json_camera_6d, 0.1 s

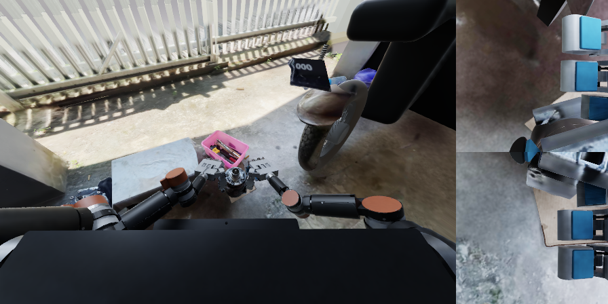R 122 169 852, -5 84 54, -26 51 -82, 24, tips -99 -57 141, -105 -120 140, -60 -105 115, -35 -121 111. L -47 169 850, 0 83 55, -26 -53 81, 24, tips -101 59 139, -105 125 139, -59 106 116, -31 117 105. Base. Camera 965, 0 -61 -79
{"right": {"position": [0.122, 0.169, 0.852], "rotation": [0.964, 0.183, -0.192, -0.260, 0.512, -0.819], "gripper": 0.024, "thumb": [-0.099, -0.057, 0.141], "index": [-0.105, -0.120, 0.140], "middle": [-0.060, -0.105, 0.115], "ring": [-0.035, -0.121, 0.111]}, "left": {"position": [-0.047, 0.169, 0.850], "rotation": [-0.967, 0.143, -0.212, -0.255, -0.532, 0.808], "gripper": 0.024, "thumb": [-0.101, 0.059, 0.139], "index": [-0.105, 0.125, 0.139], "middle": [-0.059, 0.106, 0.116], "ring": [-0.031, 0.117, 0.105]}, "base": [0.000, 0.000, 0.000]}

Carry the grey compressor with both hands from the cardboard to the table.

{"right": {"position": [0.122, 0.161, 0.844], "rotation": [0.964, 0.182, -0.192, -0.260, 0.512, -0.819], "gripper": 0.021, "thumb": [-0.099, -0.056, 0.142], "index": [-0.105, -0.120, 0.140], "middle": [-0.060, -0.106, 0.116], "ring": [-0.035, -0.121, 0.111]}, "left": {"position": [-0.047, 0.161, 0.842], "rotation": [-0.966, 0.146, -0.211, -0.257, -0.528, 0.810], "gripper": 0.022, "thumb": [-0.101, 0.059, 0.139], "index": [-0.105, 0.126, 0.139], "middle": [-0.059, 0.107, 0.116], "ring": [-0.031, 0.117, 0.106]}, "base": [0.000, 0.000, 0.001]}
